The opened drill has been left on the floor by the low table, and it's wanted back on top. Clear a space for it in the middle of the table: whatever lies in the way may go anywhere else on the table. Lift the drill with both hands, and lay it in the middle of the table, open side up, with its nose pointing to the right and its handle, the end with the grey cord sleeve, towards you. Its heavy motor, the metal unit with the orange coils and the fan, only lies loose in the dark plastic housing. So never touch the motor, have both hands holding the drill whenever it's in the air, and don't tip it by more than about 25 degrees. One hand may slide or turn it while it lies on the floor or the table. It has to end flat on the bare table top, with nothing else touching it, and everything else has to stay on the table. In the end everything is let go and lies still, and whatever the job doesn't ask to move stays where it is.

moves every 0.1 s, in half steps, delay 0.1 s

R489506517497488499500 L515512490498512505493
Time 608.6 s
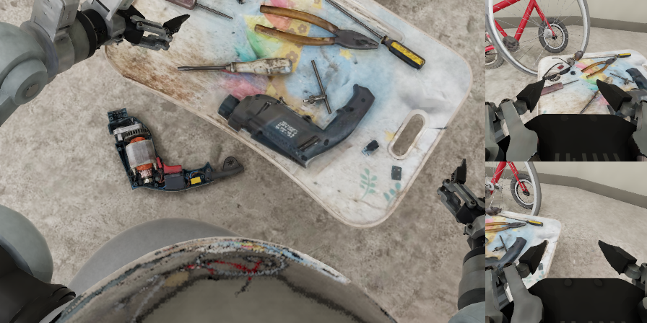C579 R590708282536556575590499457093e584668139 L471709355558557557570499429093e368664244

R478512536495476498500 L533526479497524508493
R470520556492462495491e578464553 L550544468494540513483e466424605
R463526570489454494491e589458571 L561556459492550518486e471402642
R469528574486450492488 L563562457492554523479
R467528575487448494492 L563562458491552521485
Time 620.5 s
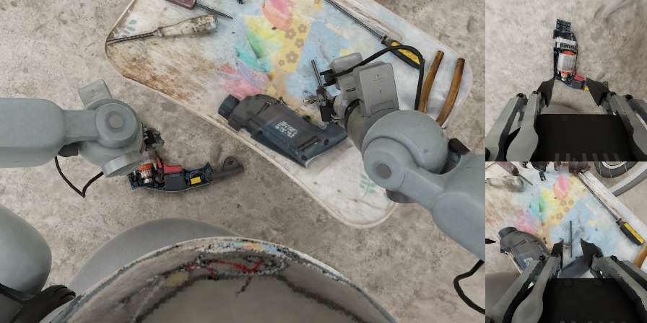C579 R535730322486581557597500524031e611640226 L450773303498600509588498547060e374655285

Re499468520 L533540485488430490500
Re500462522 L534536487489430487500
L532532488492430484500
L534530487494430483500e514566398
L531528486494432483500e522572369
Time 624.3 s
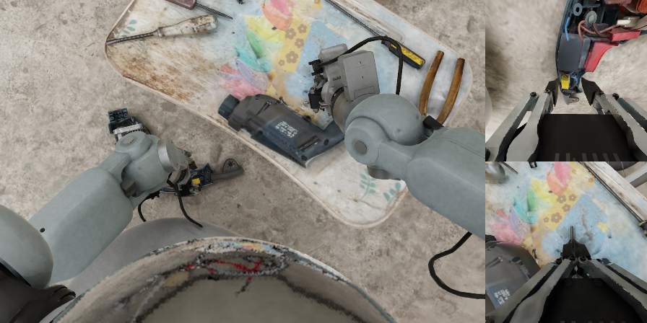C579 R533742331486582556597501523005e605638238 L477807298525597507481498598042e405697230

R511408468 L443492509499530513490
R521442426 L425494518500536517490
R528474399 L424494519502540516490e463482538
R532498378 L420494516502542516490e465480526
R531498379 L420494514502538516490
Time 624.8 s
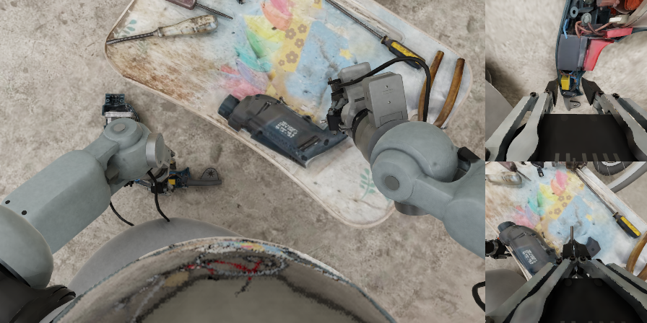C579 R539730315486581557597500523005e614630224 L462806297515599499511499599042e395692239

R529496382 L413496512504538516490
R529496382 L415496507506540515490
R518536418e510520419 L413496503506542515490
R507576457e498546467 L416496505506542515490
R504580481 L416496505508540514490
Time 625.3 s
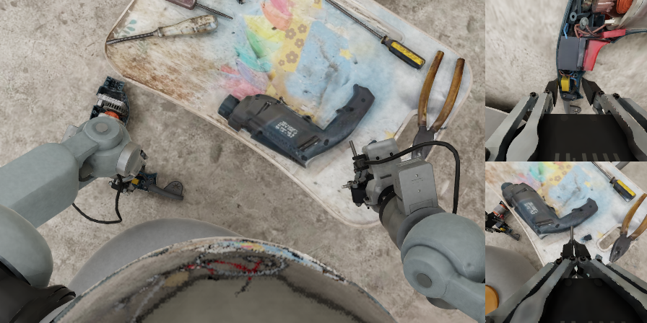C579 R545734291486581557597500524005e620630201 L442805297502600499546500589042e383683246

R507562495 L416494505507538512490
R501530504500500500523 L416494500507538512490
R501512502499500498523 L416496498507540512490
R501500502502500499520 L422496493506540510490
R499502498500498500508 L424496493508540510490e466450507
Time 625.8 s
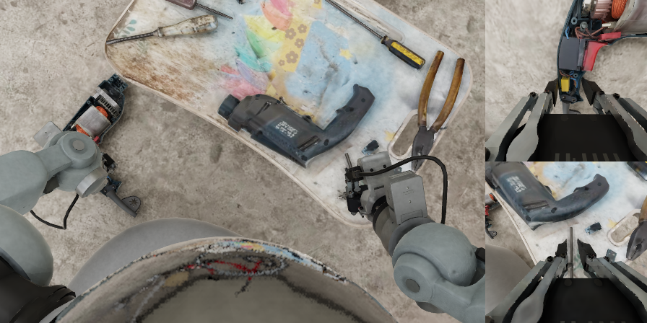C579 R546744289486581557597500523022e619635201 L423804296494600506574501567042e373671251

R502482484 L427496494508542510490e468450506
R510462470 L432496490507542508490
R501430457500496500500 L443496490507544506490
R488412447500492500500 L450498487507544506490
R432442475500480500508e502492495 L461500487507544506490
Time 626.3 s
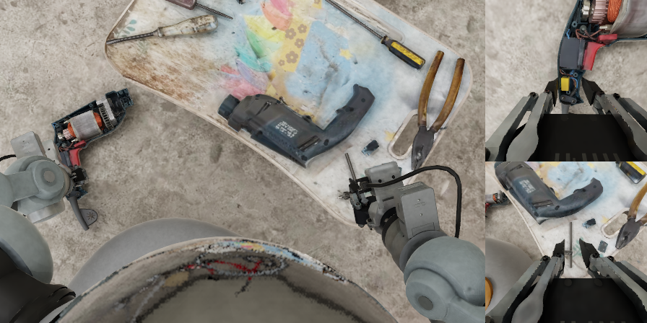C579 R547735282485582556597500525027e620632197 L406804295492598517594501534042e365659254

R384484506500468500508e493526578 L470500488504544505490
R360508522500462500511 L482500492505546502490
R368516525499464498508 L490500495505546502490
R371518526499464498510 L503502497504544500490
R372516528499464498508 L511502500504544500490
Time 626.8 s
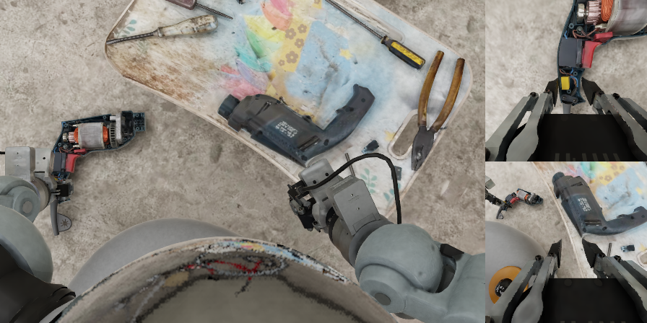C579 R519733283471582549586500550039e616636214 L401803295498597525600503495042e363651260

R373522526497464499510e437512638 L519502505504546500490
R372526528497464499508e425504638 L527502509504544499490
R387548529499468498509 L535502512503542497490e502500512
R397568527501470497506 L538500515505544496490e504502509
R424600519499478498506e418544572 L541500518505540496490
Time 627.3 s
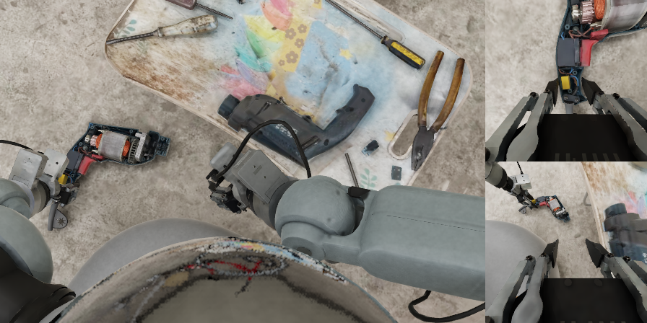C579 R488741289458583536567501574052e599642244 L406804297509596528590504456042e363650264

R442614516499484498500e427556550 L541500518503536497490
R475632512499492496500 L532502517501526497490
R488636507 L524506512501516497490
R504632505e464586478 L512504508502508499490
R506622504e469588465 L508502503
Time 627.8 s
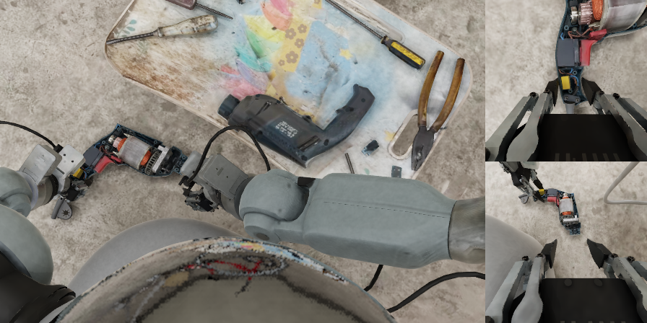C579 R477770291454583531559501581056e584656253 L412805300517595526577504436042e364651267

R508592503 L504500500
R507562508 L504500500
R503528507 L504500500
R501510504e499514487 L504500500
Re502510489 L504500500
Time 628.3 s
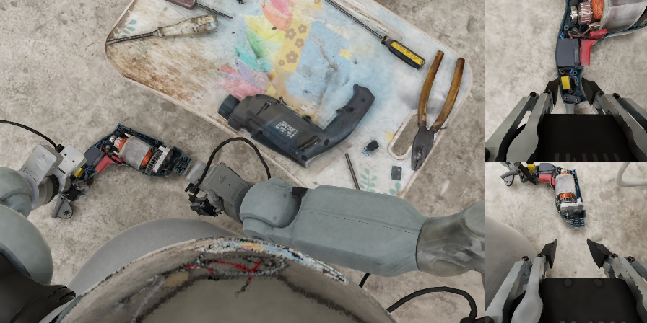C579 R477786291455584531559502581056e579669248 L412805300517595527577504436042e364651267

L504500500
R504500505 L504500500
R504500505 L504500500
R503500503
R503500503
R503500503
R503500503
R503500503
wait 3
L500496500500502500490
L501494497500506500490
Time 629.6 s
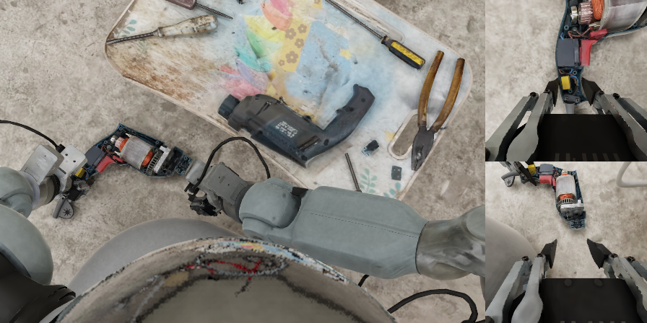C579 R477786291455584531559501581056e579670247 L413805300518595527577504436042e364652267

L500496496500512500490
L499498492498516501490
L495504493499512503490
L492506497499508503490
L490506495
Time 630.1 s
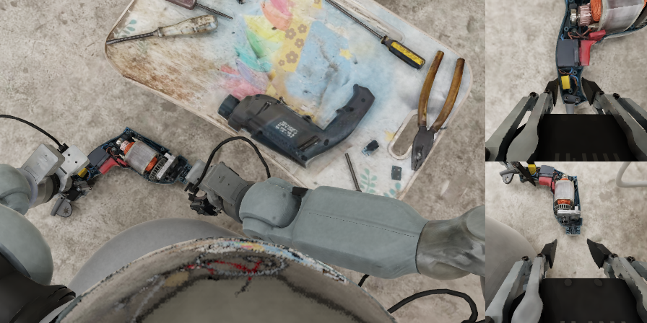C579 R477786292455584532559501581056e579670247 L414804300521595525570503429042e364650268

L492504495
L491504493
L491504493
L491504493
L491504493
L491504493
L491504493
L493502494
L493502494
L493502494
L493502494
L493502494
L494502496
L495502498
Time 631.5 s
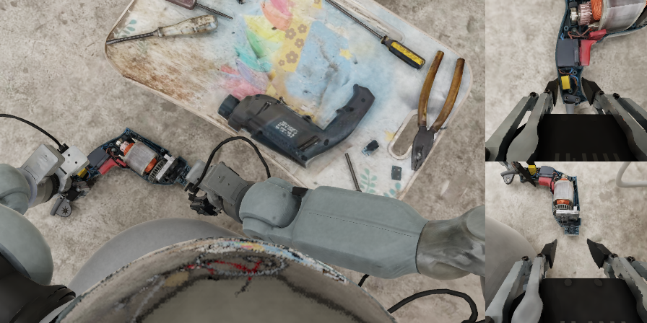C579 R477786292455584532559501581056e579670247 L414805300521595524569503428042e364651269

L496500500
L496500500
L496500500
L496500500
L496500500
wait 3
R490524506
R480548514500504500500
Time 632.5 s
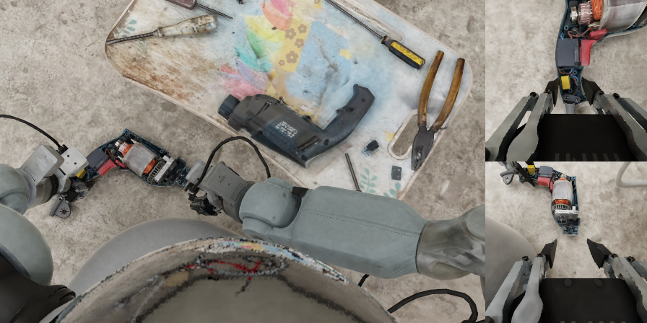C579 R477787292455584532559501581056e578671247 L413805300520595524569503428042e364650269

R463570521e441564480
R457584521e428572474
R466572522
R474552521
R486526514500504500460e472524487
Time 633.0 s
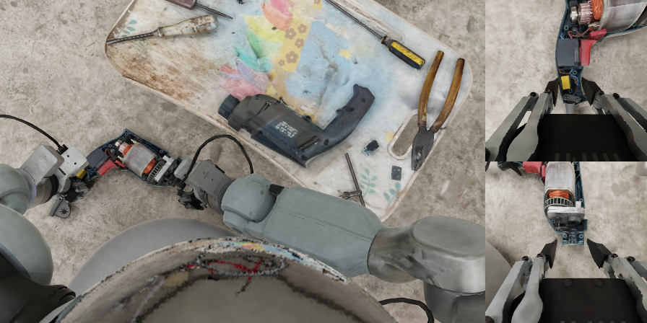C579 R470803297456584532560501580056e565682244 L413805300520595524569503428042e364650269

R493510503500502500460e489514489
R495500498500500500460
R500500500500500500460
R500500500500500500460
R500500500500500500460
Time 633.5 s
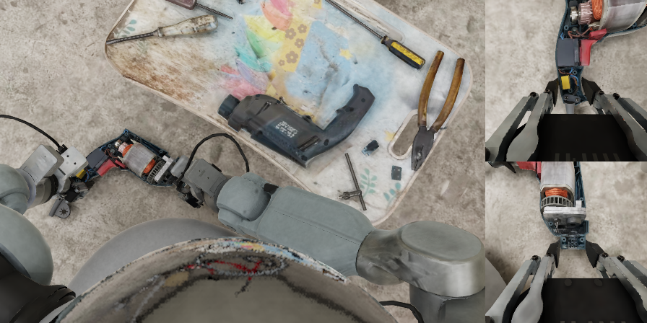C579 R468805298456584532561501579042e563684243 L413805300520595524569503428042e364650269

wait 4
R500476500 L500478500
R500454500 L500454500
R501412508 L503414507
R503384514e557476491 L507388512
R504370511e558472490 L508376510
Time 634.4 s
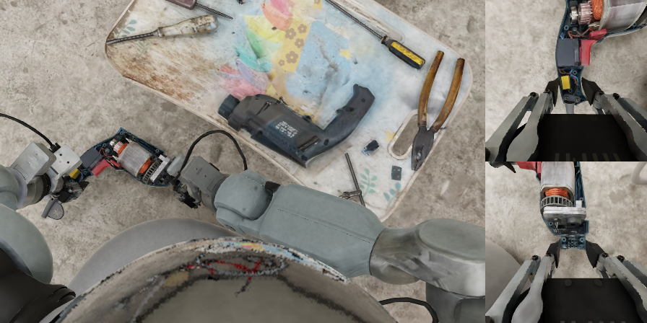C579 R468794296456584531561502580042e568681243 L412794298520595523570503428042e364638276

R502370506 L507374506
R502370506 L505374502
R501370504 L506376500
R503372501e536444527 L505378496
R500370500e533414552 L502378495e618384577
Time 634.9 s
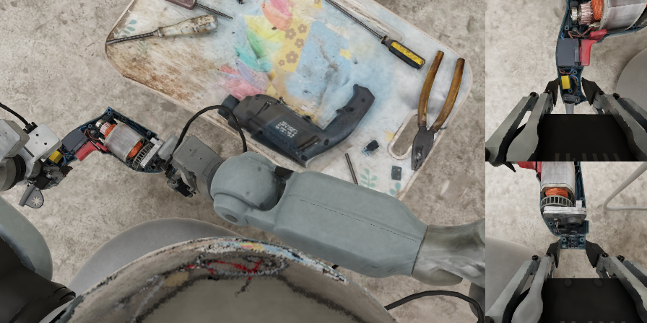C579 R468763297456584531561503579043e580672244 L413763300521595524569503428042e380606304

R510368509 L511378502499498498490e605384543
R517370515 L519382504
R541384529504498499490e540378536 L544394519
R564396544e547370521 L567406534e555386459
R588426556505500496490 L590436549e522414451
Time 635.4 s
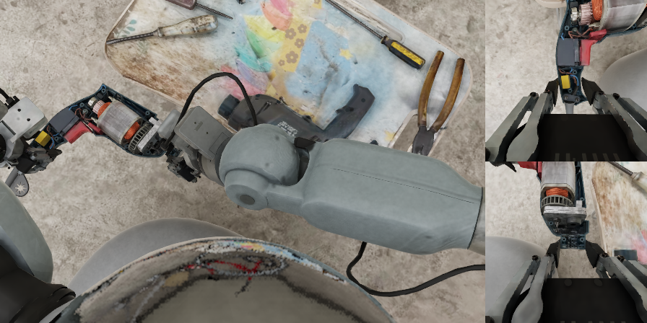C579 R474735300456585530561503579042e589649252 L419734303521595523569502428042e404578313

R599450563 L603460555501500497490
R609474565 L611482560
R611486571e533414481 L615490565
R611492571e523414487 L614496563502500495490
R614490574503502497490 L616496567e478536515
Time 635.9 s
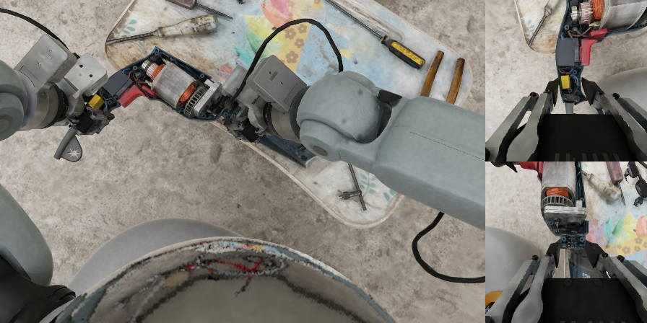C579 R499727313457585530560502580043e600628248 L443728316521595522569501428042e407569308

R615492571 L618496566e483544524
R615492571 L618496566
R616492573e502454495 L618496566
R614492574501504497490e497460503 L616496567500502496490
R614490574 L617496569e550534541
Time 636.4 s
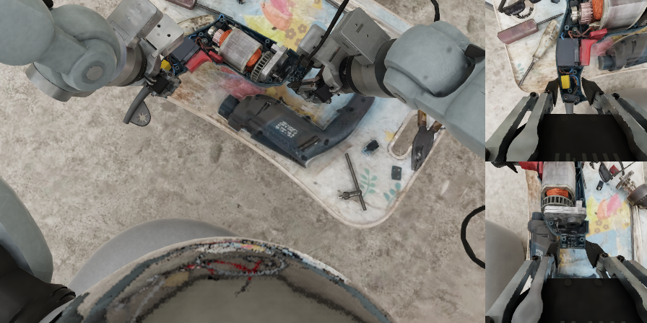C579 R526727327458586530560502580042e603618245 L470729330522595522570500428042e409579316

R612494575 L614498568e558532540
R590518562 L593520552
R570538553 L572542543
R534556528 L537560518
R513558517 L516562507
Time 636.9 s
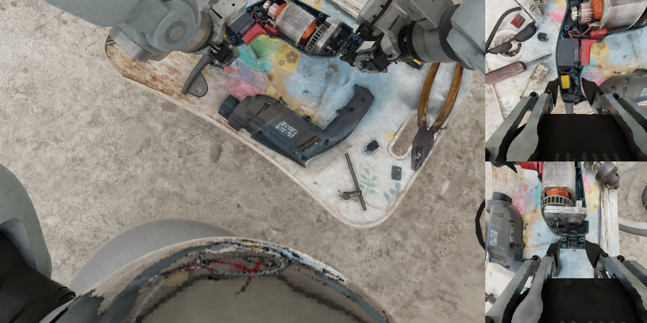C579 R547732339459586530561501579042e601618247 L492735343523595522569500428042e424587325

R500544511 L504546499
R500526511 L502530499e504528509
R503506514e499516498 L505510502e495516504
R502500510e501512497 L504502499
R500500504 L502500495
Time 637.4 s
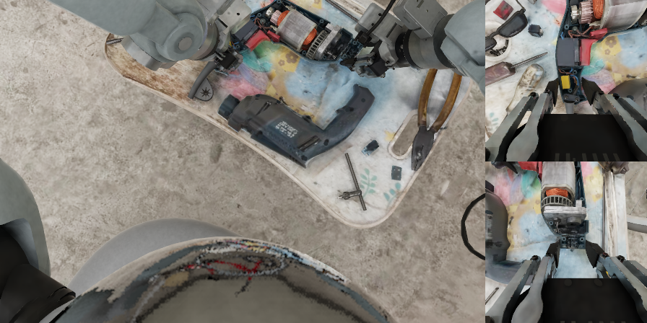C579 R548740341459586531561500579043e599624249 L493743344524595523569500428042e428595329

L502500495
L502500495
L502500495
L502500495
L502500495
L502500495
L502500495
L502500495
L502500495
L500500496
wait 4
R499500503500500500514 L501500497499500498514
R499500503500500500513 L501500497499500498514
R498500501500500500512 L502500499500500500512
R493500494500498500505 L499498513503498501505
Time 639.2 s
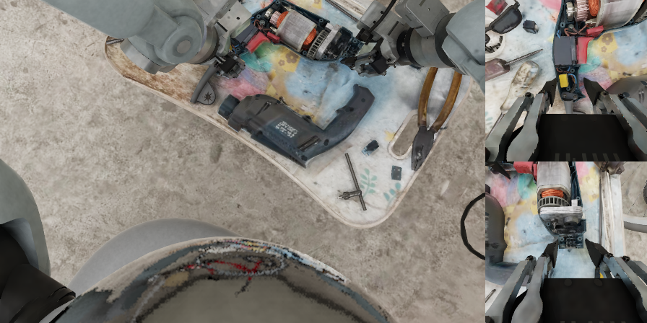C579 R549740342460586532562500578050e599625249 L493744342525595521569498428050e427595329

R493500494 L499498513
R493500492 L499496515
R495500493 L499496515
R495500493 L499496515
R506478487 L493472509
R515456479 L486448503
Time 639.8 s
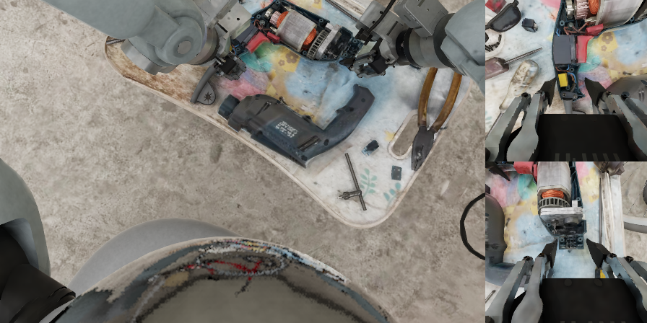C579 R549740342460586532562500579054e600624248 L493743341524595521569498428054e426594328

R531424475 L483418494
R532406471 L478400487
R523420476 L486414491
R512444482 L489440494e449472468
R501476485 L491472499e468492484
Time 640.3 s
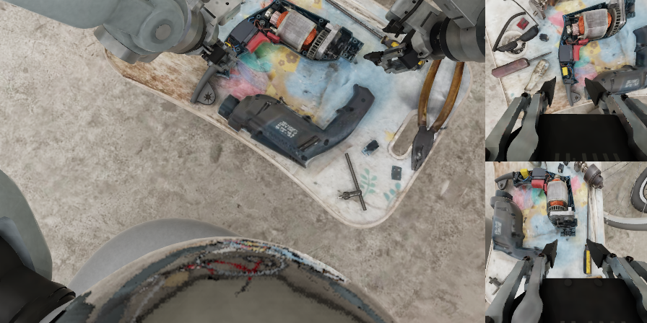C579 R556722337460586533562499579054e606614240 L489725338524595521569499428054e416583321

R499492492 L498488507
R495500493 L501496508
R495502493 L500496511
R497502493 L500496511
R498502494 L500496511
R498500494 L500496511
R498500494 L500496511
R498502494 L499498509
R498502494 L500498504
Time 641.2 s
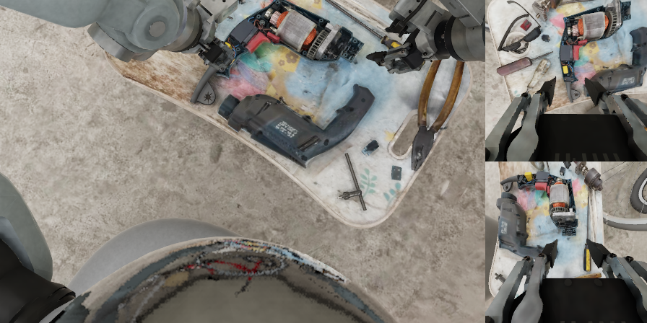C579 R556720336460586533562499579054e607612239 L488722338524595522569499428054e412582319

R498502494
R498502494
R498500494
R498500494
hold
hold
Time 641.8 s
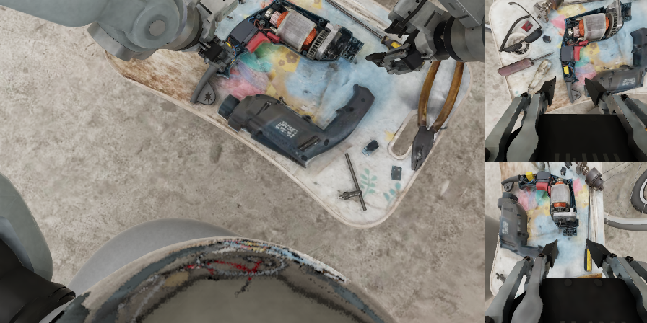C579 R556720336459586532561500579054e607612239 L488722339524594522570499428054e412582319

hold
hold
hold
hold
hold
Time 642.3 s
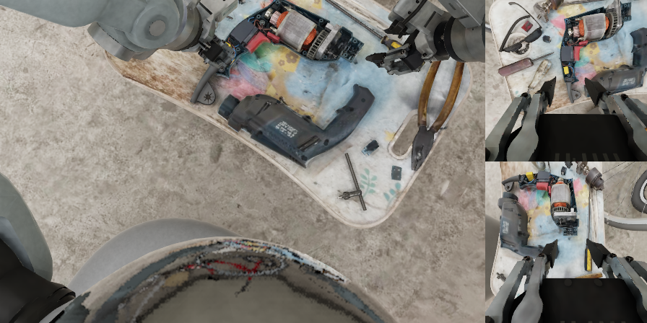C579 R556720336459586532561500579054e607612239 L488722339524594522570499428054e412582319

hold
hold
hold
hold
hold
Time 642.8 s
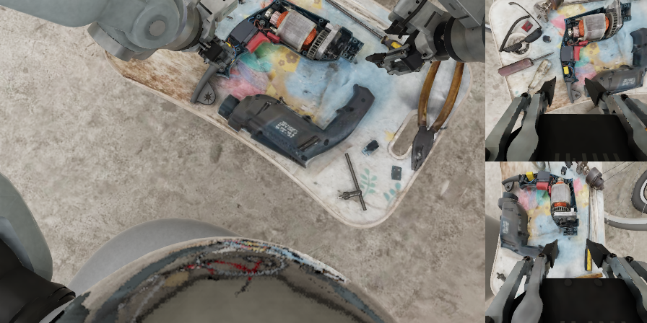C579 R556720336459586532561500579054e607612239 L488722339524594522570499428054e412582319

done
